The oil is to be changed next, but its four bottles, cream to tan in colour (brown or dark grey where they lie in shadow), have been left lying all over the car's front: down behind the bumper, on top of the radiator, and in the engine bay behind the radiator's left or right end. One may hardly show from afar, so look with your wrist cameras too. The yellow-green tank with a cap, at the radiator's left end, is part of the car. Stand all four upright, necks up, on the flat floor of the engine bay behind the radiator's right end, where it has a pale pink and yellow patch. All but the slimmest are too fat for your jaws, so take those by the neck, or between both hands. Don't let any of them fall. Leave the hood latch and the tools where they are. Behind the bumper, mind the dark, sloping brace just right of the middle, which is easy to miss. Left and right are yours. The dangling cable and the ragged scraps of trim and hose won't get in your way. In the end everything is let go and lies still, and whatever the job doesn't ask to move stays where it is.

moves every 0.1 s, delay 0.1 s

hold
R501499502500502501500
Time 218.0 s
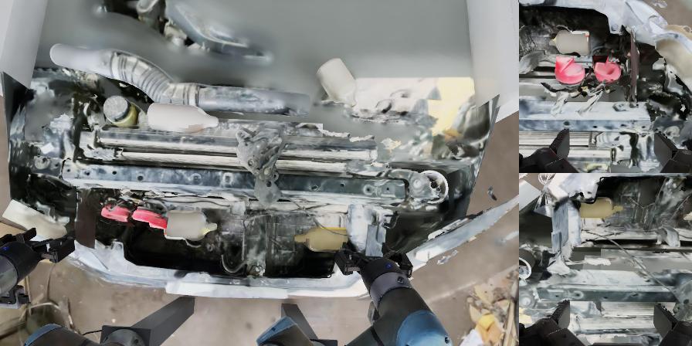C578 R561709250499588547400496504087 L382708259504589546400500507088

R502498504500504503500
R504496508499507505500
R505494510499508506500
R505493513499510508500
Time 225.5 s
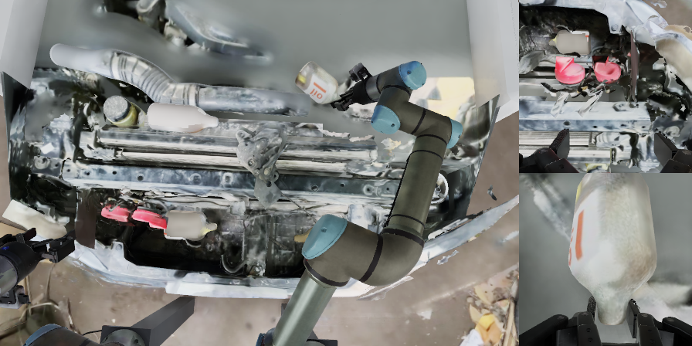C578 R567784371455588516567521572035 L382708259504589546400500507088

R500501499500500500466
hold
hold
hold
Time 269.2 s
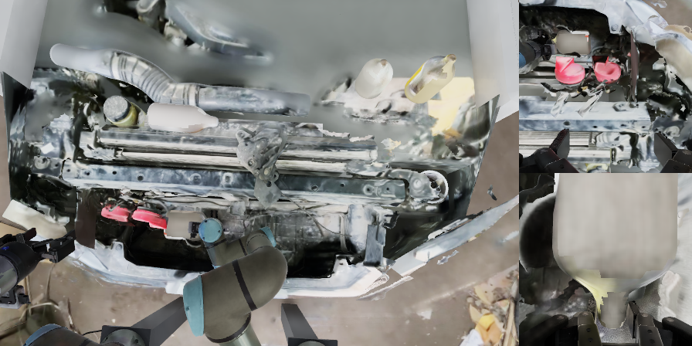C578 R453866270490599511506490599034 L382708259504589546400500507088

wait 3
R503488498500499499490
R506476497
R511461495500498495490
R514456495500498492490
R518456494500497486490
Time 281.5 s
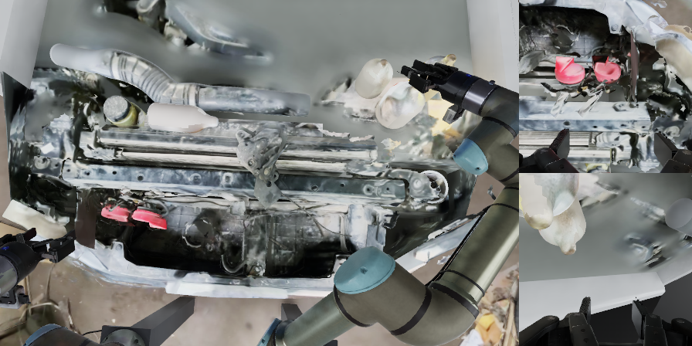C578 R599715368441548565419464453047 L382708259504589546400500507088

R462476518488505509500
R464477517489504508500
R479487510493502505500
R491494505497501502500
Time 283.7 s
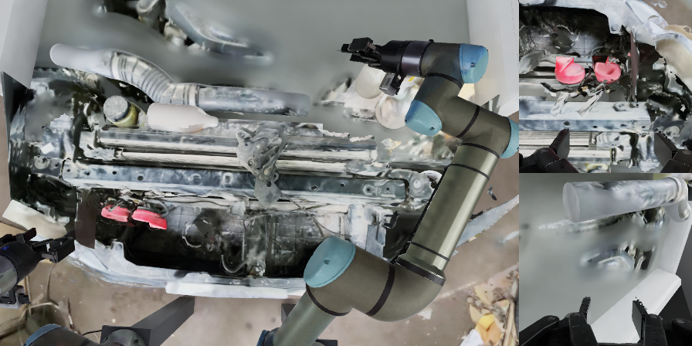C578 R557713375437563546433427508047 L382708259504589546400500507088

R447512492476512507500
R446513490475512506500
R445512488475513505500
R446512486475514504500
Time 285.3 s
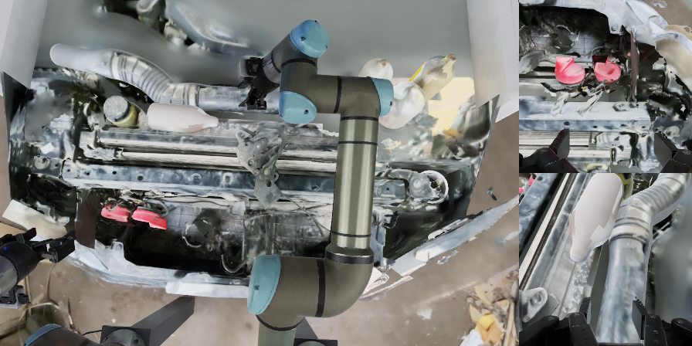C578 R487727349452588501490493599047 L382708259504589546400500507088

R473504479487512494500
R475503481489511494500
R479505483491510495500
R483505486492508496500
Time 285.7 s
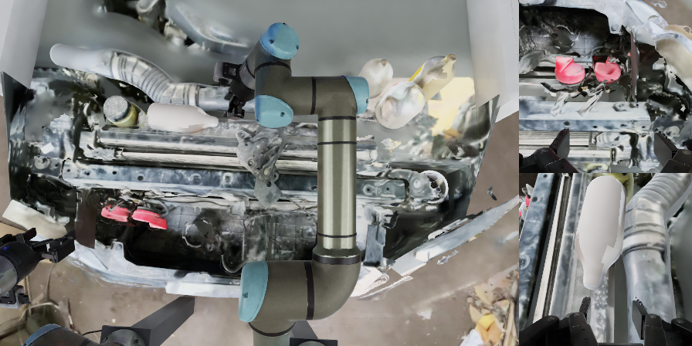C578 R478729342458591495506509599047 L382708259504589546400500507088

R487503488494506497500
R490501492496504497500
R494504494497502499500
R497500498
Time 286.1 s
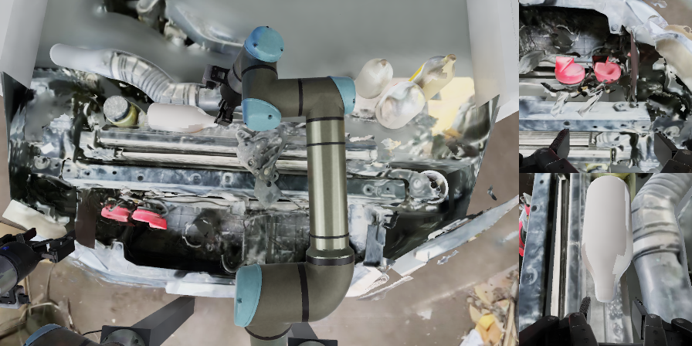C578 R473730338461592491514515598047 L382708259504589546400500507088

R498501499
hold
R499502500
R500502500
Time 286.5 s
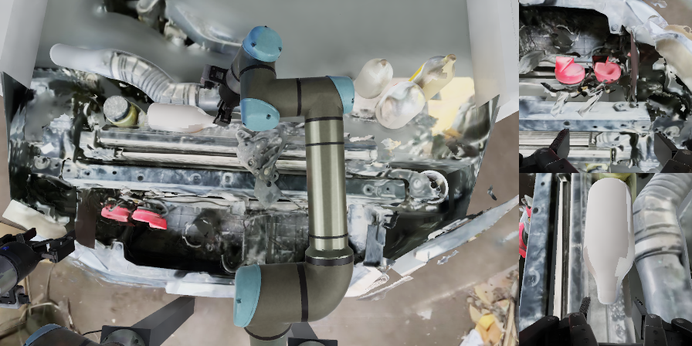C578 R473729338461592491514516598047 L382708259504589546400500507088

R500502500
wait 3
R493512499
R482533495497501500500
R477541492496501500500
R485524494
R495506498
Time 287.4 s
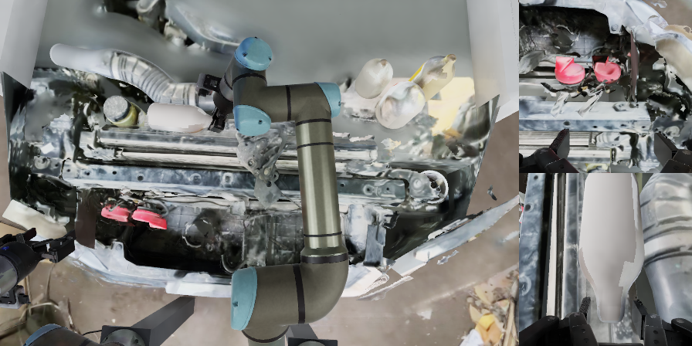C578 R467740336461591488515520597047 L382708259504589546400500507088

R499497500
R500497500
R500497500
R500497500
hold
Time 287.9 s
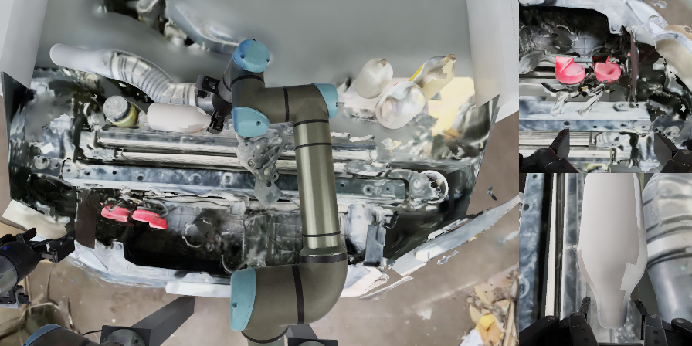C578 R467741336461591487515520597047 L382708259504589546400500507088

hold
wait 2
R500499500
R499499499501500501500
R499499499501500501460
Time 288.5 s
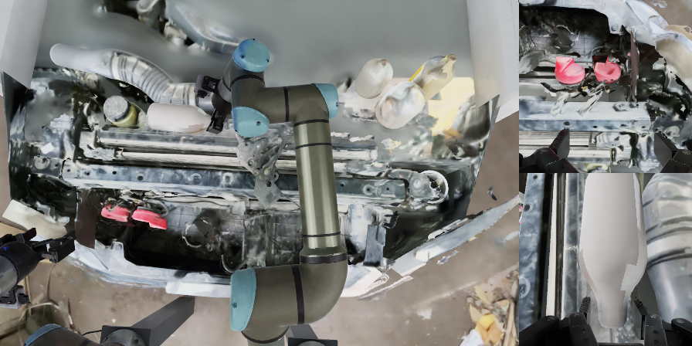C578 R467741336461591488515519597047 L382708259504589546400500507088

R500500500501500500460
R501501501500500500460
R501501500500500500466
R500502500499500500467
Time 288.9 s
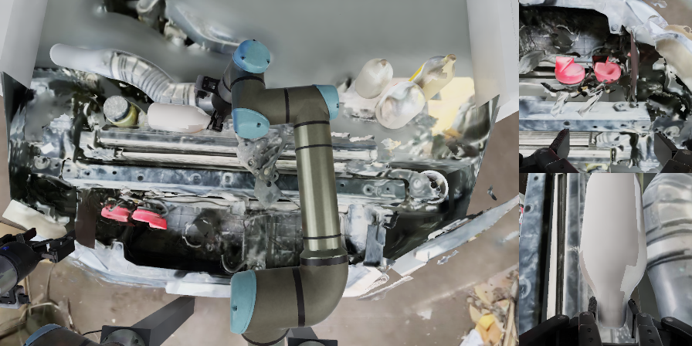C578 R466740336460591489515519597033 L382708259504589546400500507088

R500502500500500500467
hold
hold
hold
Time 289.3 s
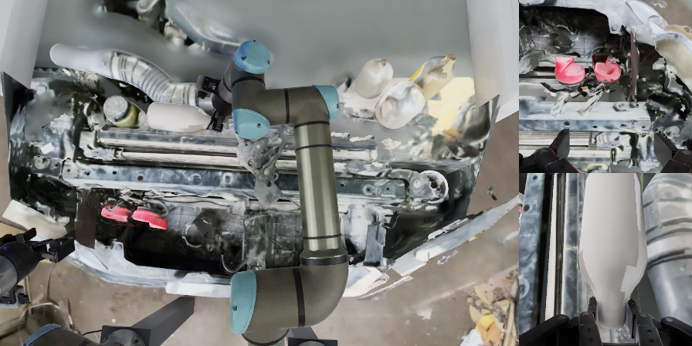C578 R467741336460591489515518597033 L382708259504589546400500507088

hold
R501494502502498497490
R501489505504496494490
R503485509507493490490
R504485511508492489490
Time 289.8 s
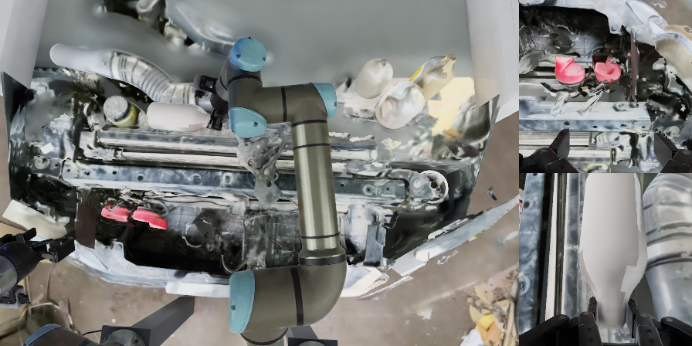C578 R467738337465593490512515598033 L382708259504589546400500507088

R508482513509490487490
R511481513509489486490
R517478512509488484490
R521477509509488484490
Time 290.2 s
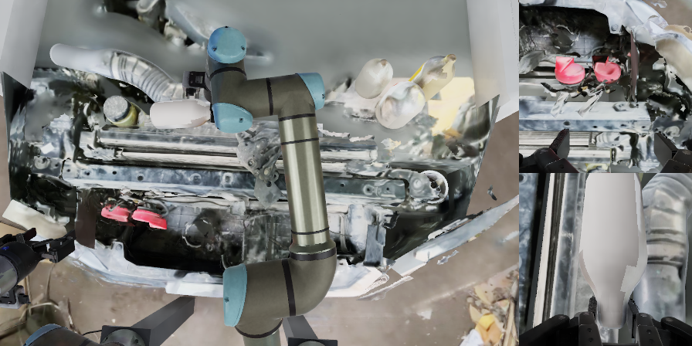C578 R471731341484599498499501600033 L382708259504589546400500507088

R526474508509488483490
R527474508509489483490
R525474508509491482490
R521478507508492482490
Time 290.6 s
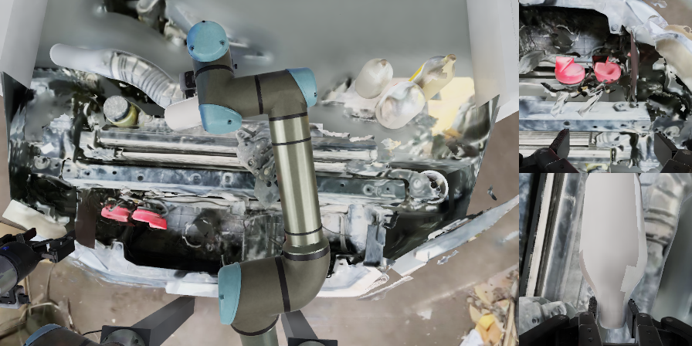C578 R480722344503600507486493599033 L382708259504589546400500507088

R515481506507492481490
R512482506507493481490
R506485504506494483490
R503486503506495484490
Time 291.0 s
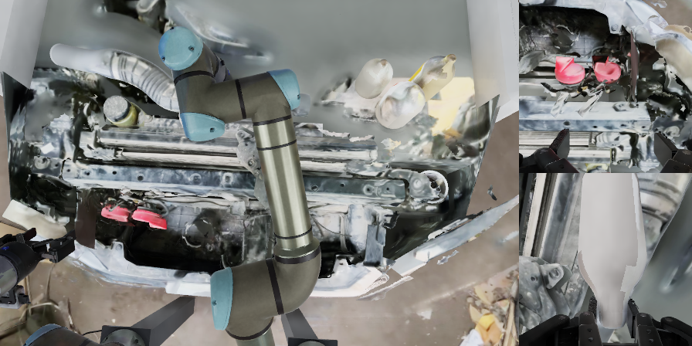C578 R485716346525595517475489596032 L382708259504589546400500507088

R500482500505495487490
R499481498505496489490
R499482497504497491490
R498482497503497492490
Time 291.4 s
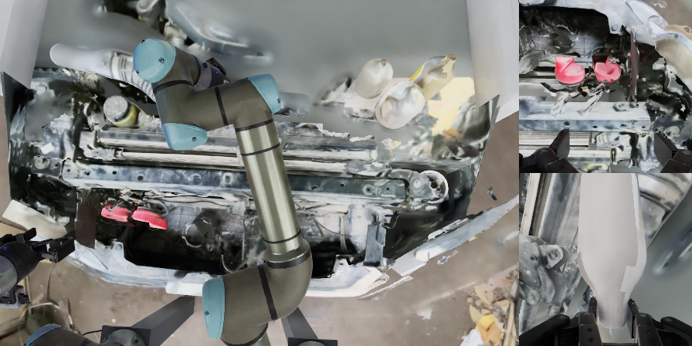C578 R485710346540588525467488594032 L382708259504589546400500507088

R497480497503497492490
R496477496504496491490
R493470493505494488490
R491461490506493486490
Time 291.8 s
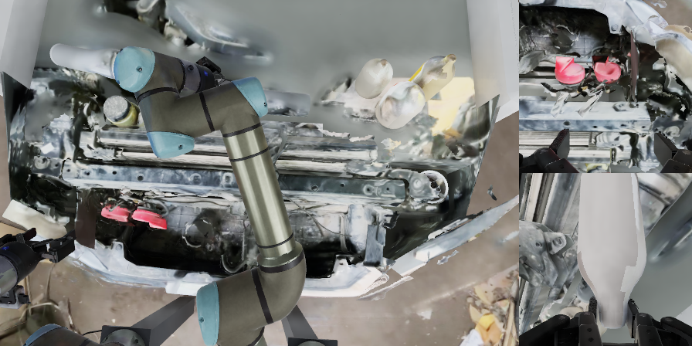C578 R484704345548583530462489592032 L382708259504589546400500507088

R490449485506490485490
R492443481506489485490
R507440480504486487490
R521443482502485490490
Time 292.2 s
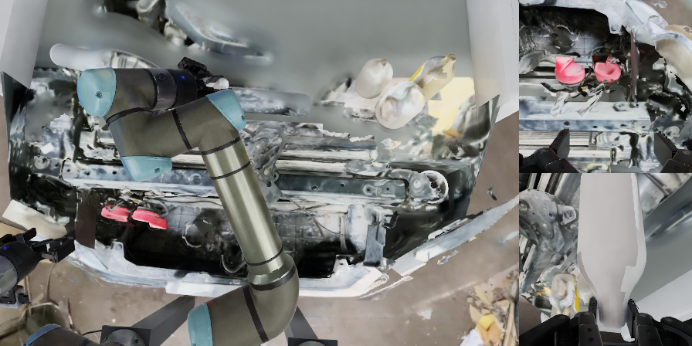C578 R481686339557571542449491585032 L382708259504589546400500507088

R537451487500483493490
R543457491500482495490
R545465495501481496490
R544466496502480496490
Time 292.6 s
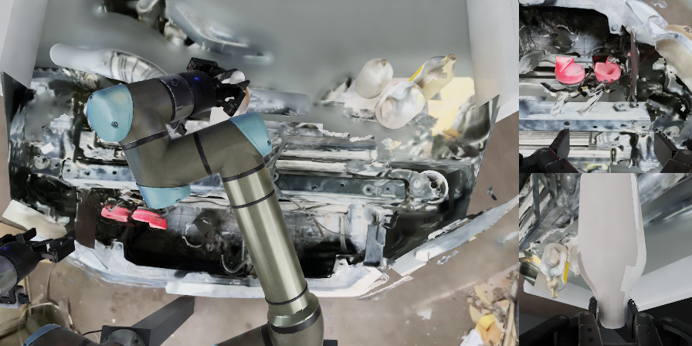C578 R496668335552565556429496570032 L382708259504589546400500507088

R541469498503480496490
R539470499504479496490
R535473499505480496490
R533475499506481495490
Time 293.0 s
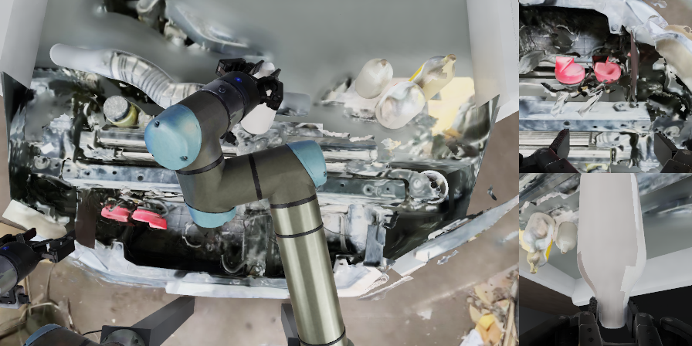C578 R508659335540561569415497552032 L382708259504589546400500507088

R528478499506483495490
R525481499506485496490
R515488499504491498490
R507494499502497499490
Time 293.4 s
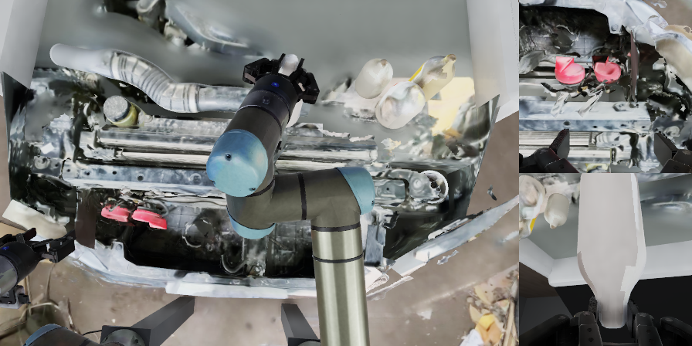C578 R518652334527554580406499533032 L382708259504589546400500507088

R500498500
hold
hold
hold
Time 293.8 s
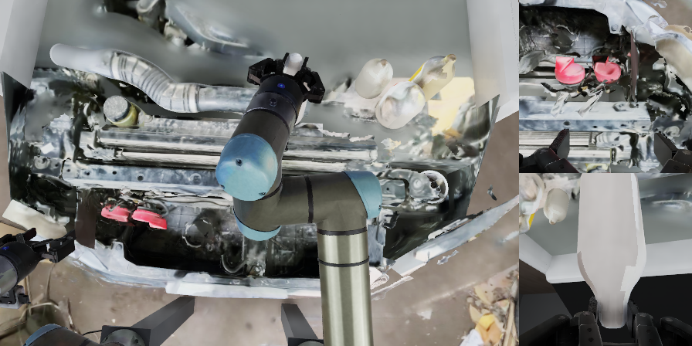C578 R519651335527553581405500532032 L382708259504589546400500507088

R505502504
R520509515499499500490
R543520531498498500490
R568531545496496500490
R591538552497496500490
R613543552497495500490
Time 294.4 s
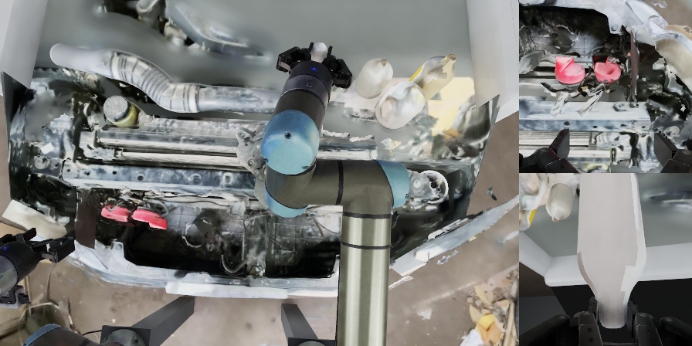C578 R540660348523556580404500528032 L382708259504589546400500507088

R631547546499495500490
R645548534500494499490
R596531518501496499490
R599530508501496499490
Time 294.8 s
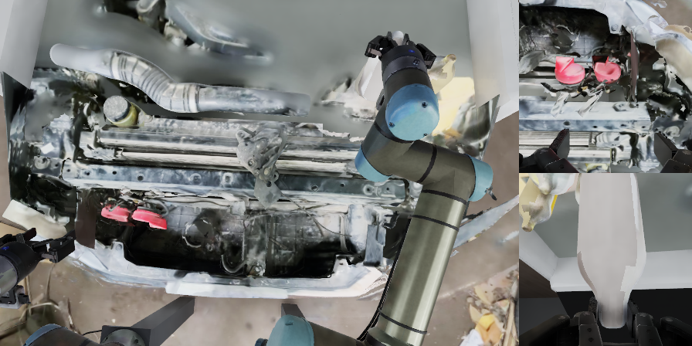C578 R582675361519556580403501522032 L382708259504589546400500507088

R610532500503496499490
R601527497502497499490
R590524489503497498490
R592524482503497498490
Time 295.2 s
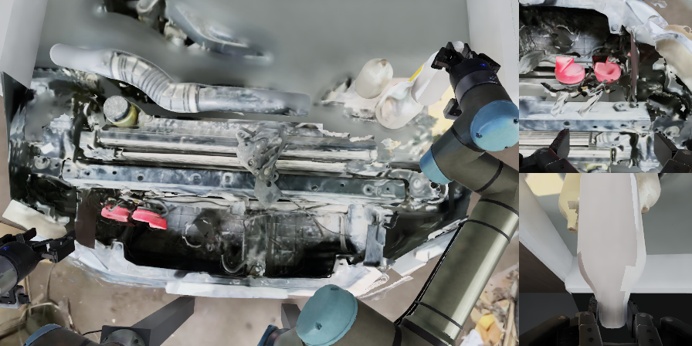C578 R616685362516554583402502518032 L382708259504589546400500507088

R615529473505497497490
R585522475504498498490
R553513482503499498490
R523506491
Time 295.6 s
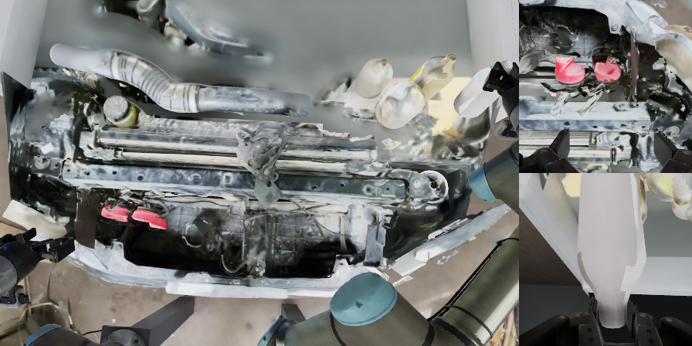C578 R650693353515549586401504515032 L382708259504589546400500507088

R505501498
hold
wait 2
R503511505500498501490
R510539517502492502490
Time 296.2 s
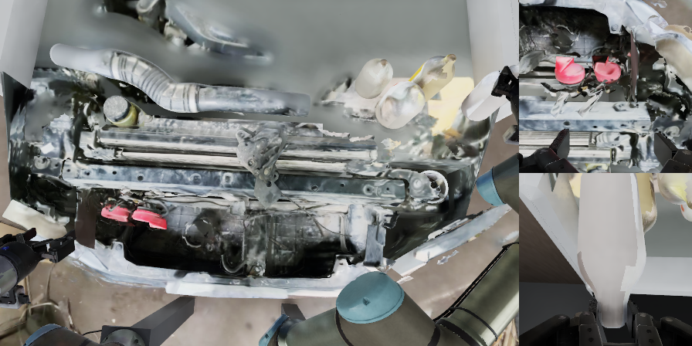C578 R654695352515549586401504515032 L382708259504589546400500507088

R517576529504485503490
R520604532506480504490
R516612526507479505490
R511600516508482505490
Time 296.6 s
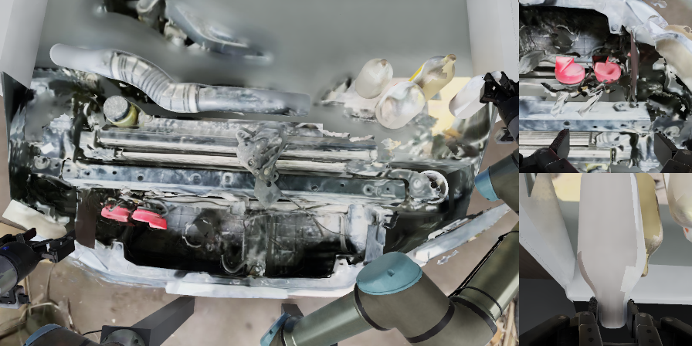C578 R659722362496544590400499496032 L382708259504589546400500507088

R506569507506488503490
R503532502503495501490
R502507500
hold
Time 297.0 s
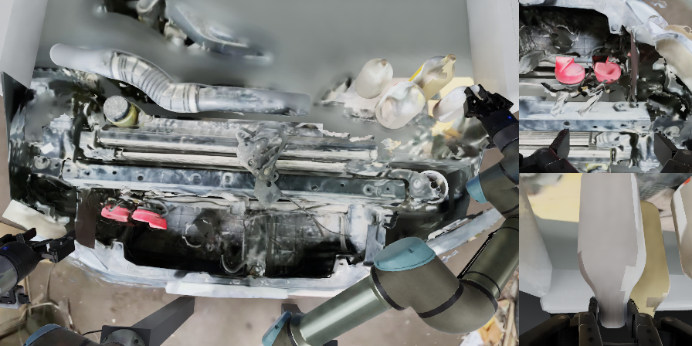C578 R661745365482538591402497482032 L382708259504589546400500507088

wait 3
R500504500
R500508501
R500509501
R500509501
R499505501499500501531
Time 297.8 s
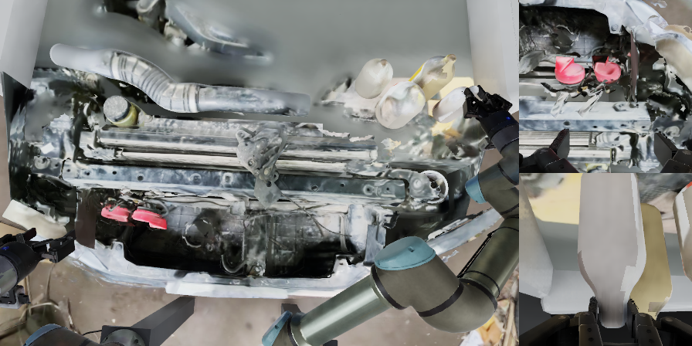C578 R661747365482538591402497482032 L382708259504589546400500507088

R499504501499500501531
R499502501499499501531
R499500501500499500523
R499500500500500500510
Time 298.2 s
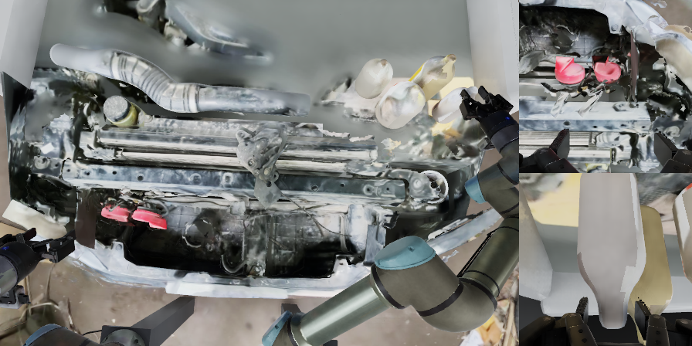C578 R661747365482539590402496482063 L382708259504589546400500507088

hold
R501494491
R502483482
R505474472
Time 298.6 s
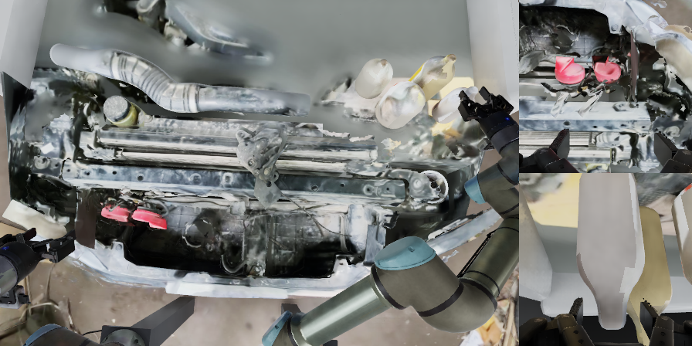C578 R661746362482539590402496482063 L382708259504589546400500507088

R507470469
R506468471
R505468473
R503479484
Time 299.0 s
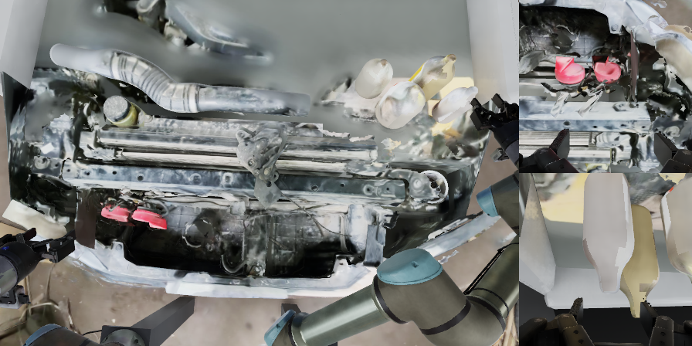C578 R663737353482539590402496482063 L382708259504589546400500507088

R502490493
hold
hold
hold
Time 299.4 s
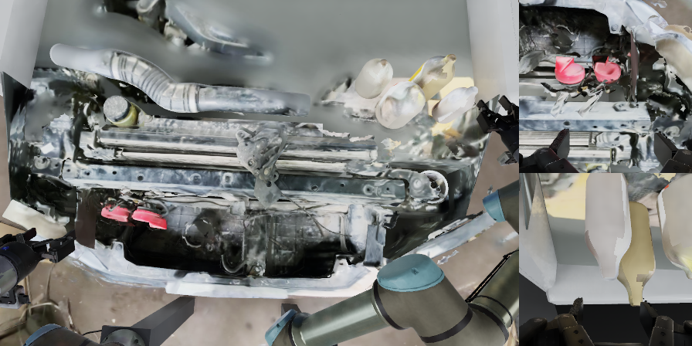C578 R664733350482539591402496482063 L382708259504589546400500507088

hold
hold
hold
hold
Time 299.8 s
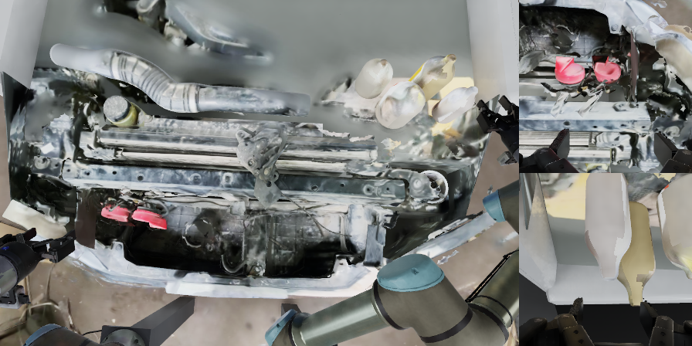C578 R664733350482539591402496482063 L382708259504589546400500507088

hold
hold
hold
hold
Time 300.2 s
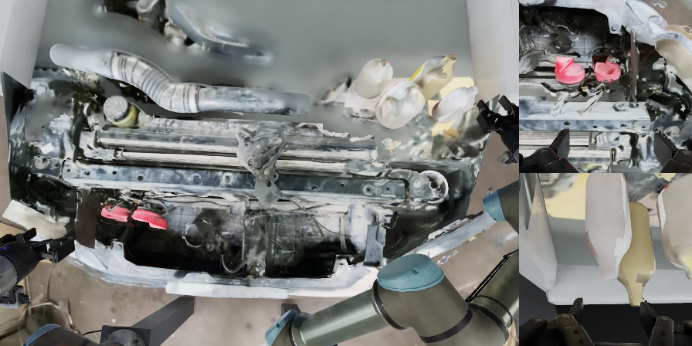C578 R664733350482539591402496482063 L382708259504589546400500507088

hold
hold
hold
hold
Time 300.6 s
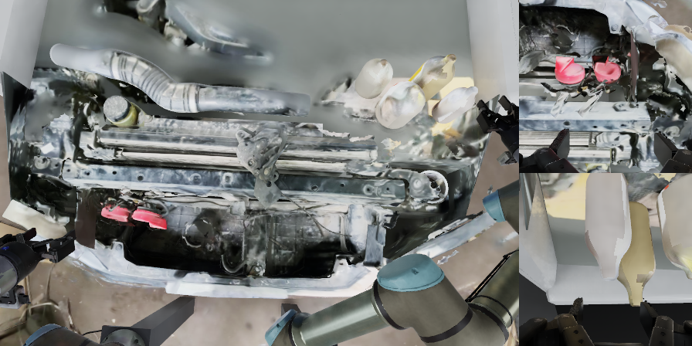C578 R664733350482539591402496482063 L382708259504589546400500507088

done
